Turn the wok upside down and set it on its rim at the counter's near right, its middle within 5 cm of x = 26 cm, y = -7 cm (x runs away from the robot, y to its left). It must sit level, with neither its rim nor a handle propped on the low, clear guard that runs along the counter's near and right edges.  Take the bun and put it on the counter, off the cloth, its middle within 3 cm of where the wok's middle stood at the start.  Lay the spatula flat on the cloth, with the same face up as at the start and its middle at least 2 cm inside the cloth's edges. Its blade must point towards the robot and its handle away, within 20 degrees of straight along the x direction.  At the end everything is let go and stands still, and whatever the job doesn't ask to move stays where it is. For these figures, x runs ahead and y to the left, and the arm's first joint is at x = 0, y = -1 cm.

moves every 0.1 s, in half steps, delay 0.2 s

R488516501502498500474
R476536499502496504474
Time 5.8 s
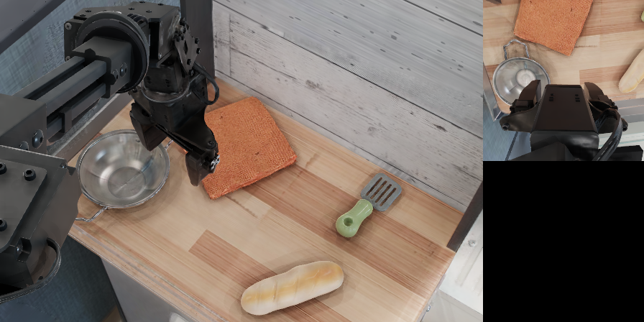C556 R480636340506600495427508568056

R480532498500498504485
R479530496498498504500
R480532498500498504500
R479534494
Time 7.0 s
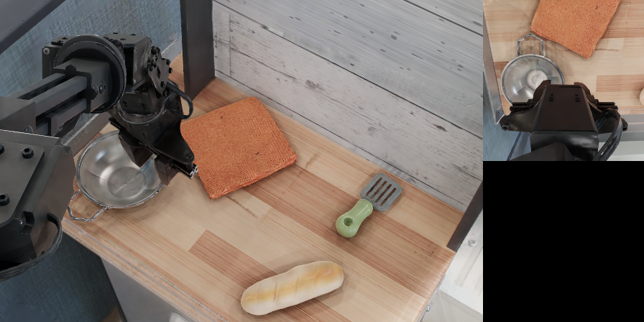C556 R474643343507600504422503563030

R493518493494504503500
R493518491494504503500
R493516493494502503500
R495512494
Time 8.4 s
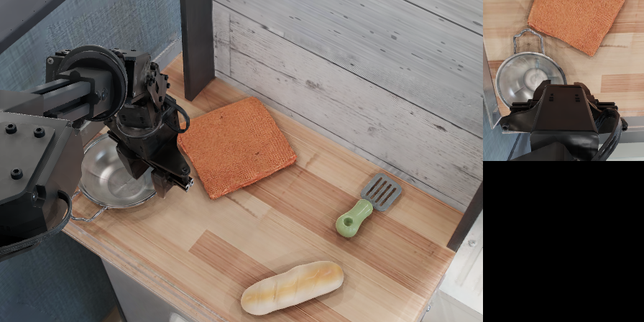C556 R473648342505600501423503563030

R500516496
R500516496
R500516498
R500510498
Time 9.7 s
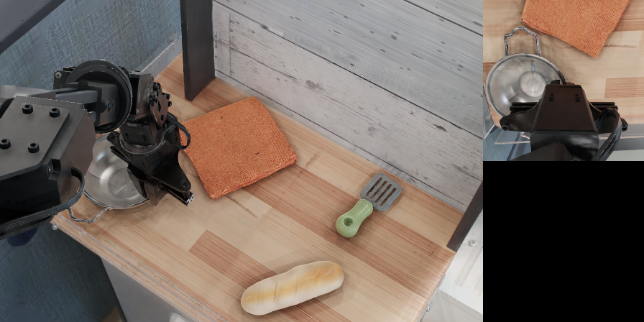C556 R473653341505600501423503563009

R500500498500500500492
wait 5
R500478500
R502458500
R533440510502494500492
R563428519502486500492
R580444529508488499493
R587466526508494499494
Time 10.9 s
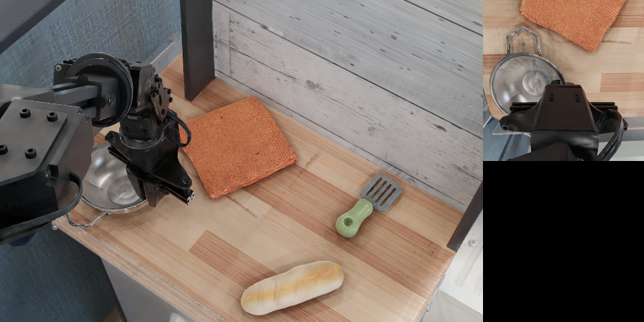C556 R475650340504600495419506559008

R585478523506494499494
R558486514504498498494
R549506507500500498494
R545516507498494500494
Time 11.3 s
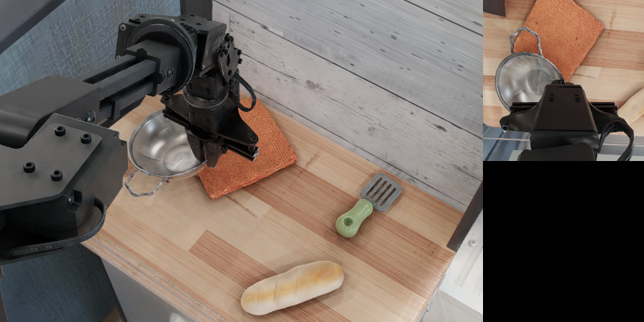C556 R489642346505600502416503553007

R545516509498494500494
R541512505
R533508504500496500494
R523502504
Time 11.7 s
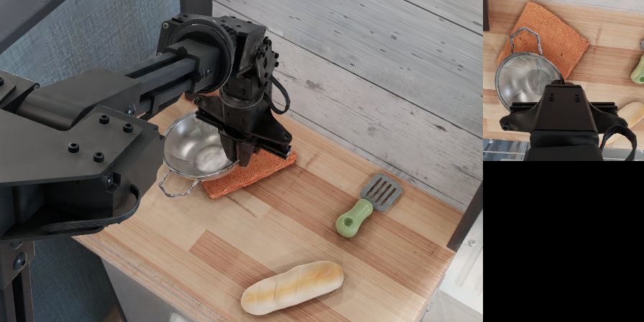C556 R496645348505600501414504551007

R514504502
R510508501
R508510501
R508510501
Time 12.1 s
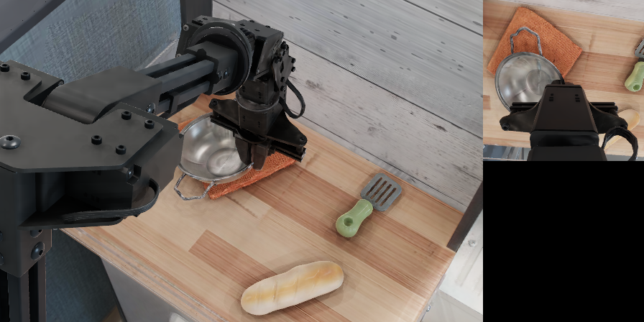C556 R499647348505600500413504549007

R508514501
R508516501
R508514499
R506514497
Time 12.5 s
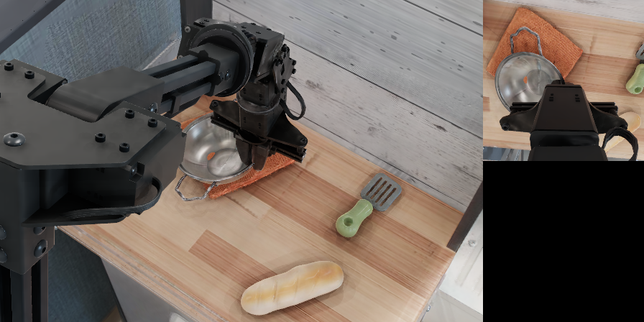C556 R499648348505600501413504549007

R506512497498500500524
R508510499500500500524
R506508497498500500518
R506498499
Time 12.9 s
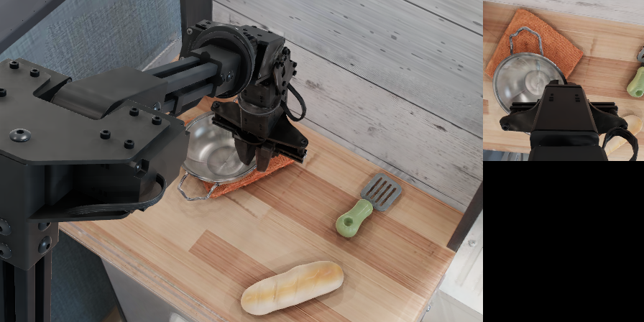C556 R499650349505600501413504549020

R504498500
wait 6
R502474496500502500500
R503448492500506500500
R509448469502522500525
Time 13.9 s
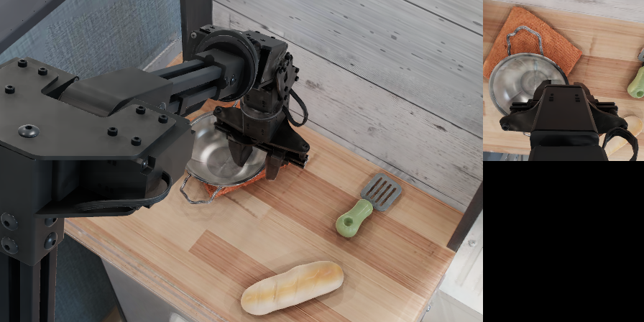C556 R500650348505600500413504549030

R515454454506536497525
R517464440506542495514
R519474435506542495500
R519480435506542495500
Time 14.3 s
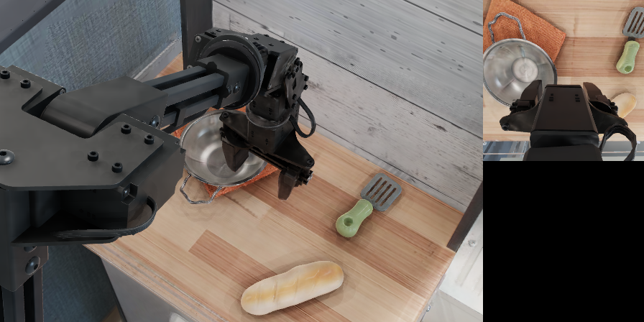C556 R501646341502600496421504562054

R521482439506542495500
R516482464506528495500
R515486468506524495500
R514490466506526495500
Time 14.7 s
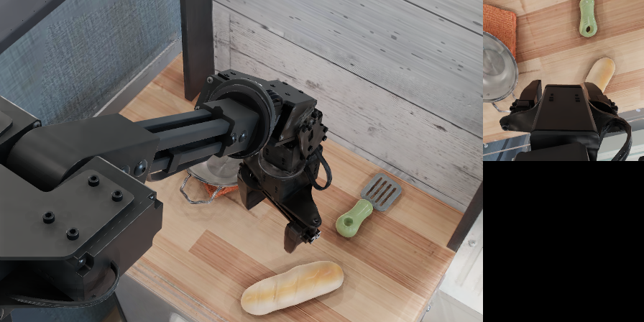C556 R503646329501600495440505580055

R514492462506526495500
R511490477506520495500
R508492485506516495500
R507498489506516495500
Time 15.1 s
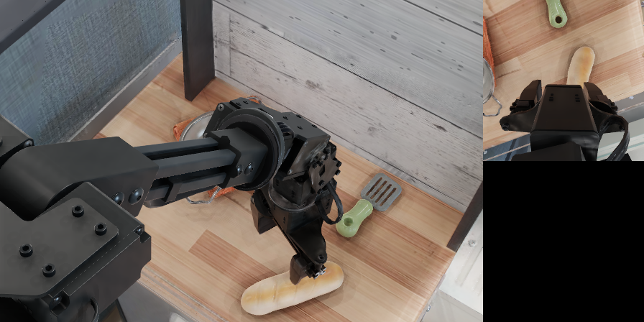C556 R505646322501600495452505588055

R507500489504516496500
R507498491504514498500
R505498491504512498500
R507500489504512496500
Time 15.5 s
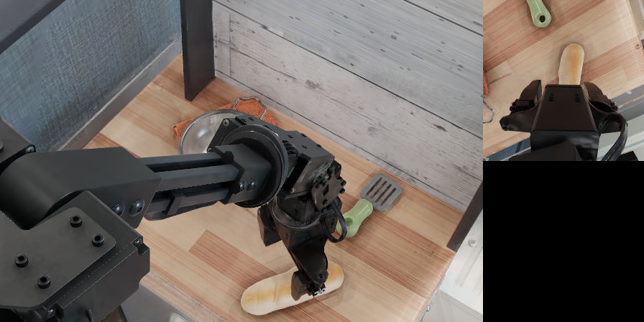C556 R506648320502600495460505592055

R505502491504512496500
R503500494504510498500
R502496498504506498500
R502494500
